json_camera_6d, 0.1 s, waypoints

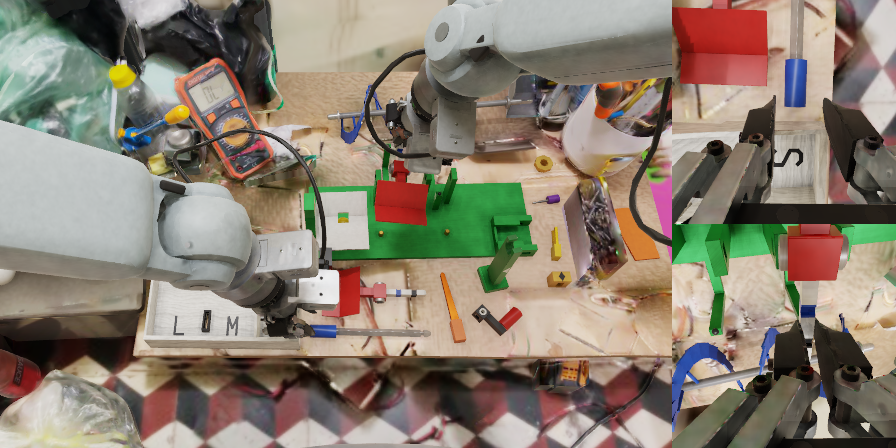R 94 -118 866, -16 19 97, -99 -8 -14, 8. L -34 135 808, 31 41 86, -1 90 -43, 29. Camera 844, -1 -44 -90
{"right": {"position": [0.094, -0.118, 0.866], "rotation": [-0.053, 0.978, -0.203, -0.986, -0.084, -0.143], "gripper": 0.008}, "left": {"position": [-0.034, 0.135, 0.808], "rotation": [0.950, -0.126, -0.284, -0.010, 0.902, -0.432], "gripper": 0.029}}

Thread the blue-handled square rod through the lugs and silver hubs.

{"right": {"position": [0.090, -0.120, 0.871], "rotation": [-0.042, 0.979, -0.201, -0.987, -0.073, -0.145], "gripper": 0.000}, "left": {"position": [-0.036, 0.135, 0.809], "rotation": [0.951, -0.122, -0.284, -0.013, 0.902, -0.431], "gripper": 0.030}}
